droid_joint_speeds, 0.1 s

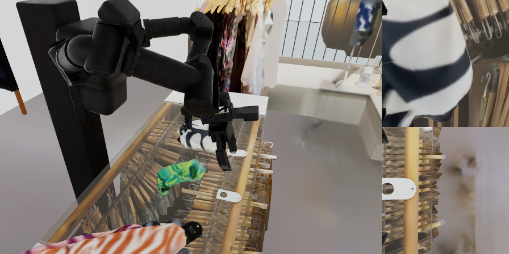R joints 58 -145 -43 -83 -156 36 -35, 571 -223 152, 30 0 -95, 0 -100 0, 103. L joints 80 149 62 -119 45 61 -31, 366 106 20, 1 0 -100, -97 26 -1, 103. Camera 660 -958 759, -26 81 -53, 95 30 0

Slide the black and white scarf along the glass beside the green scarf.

[0.00, 0.00, 0.00, 0.00, 0.00, 0.00, 0.00, 0.00, 0.17, 0.44, 0.26, 0.30, 0.16, 0.21, 0.06, 0.00]
